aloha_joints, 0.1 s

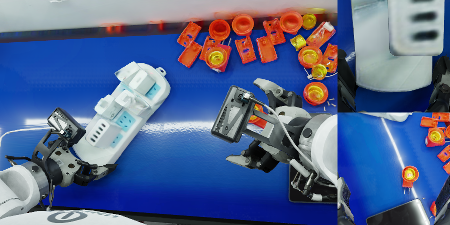R joints -105 -51 90 -134 -44 -40 55, 276 -111 166, 29 73 -61, 93 -37 -1, 120. L joints 122 -47 -78 -121 68 -7 -31, 242 218 14, 49 -36 -79, -60 -80 -1, 105. Camera 155 -201 848, 19 29 -94, 6 -96 -29
[2.130, -0.827, -1.370, -2.117, 1.192, -0.120, -0.543, 0.87, -1.841, -0.889, 1.572, -2.339, -0.772, -0.701, 0.968, 1.00]

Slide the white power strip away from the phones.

[2.164, -0.910, -1.358, -2.150, 1.221, 0.006, -0.576, 0.73, -1.841, -0.889, 1.572, -2.339, -0.772, -0.701, 0.968, 1.00]
